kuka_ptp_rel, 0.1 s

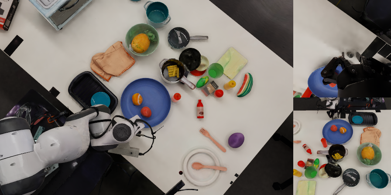R joints -29 13 -3 -151 6 164 -68, 355 -233 14, 0 0 -100, -50 87 0, 52. Camera 415 -299 1410, 9 8 -99, 66 -75 0

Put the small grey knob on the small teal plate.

GRIP(47.9)
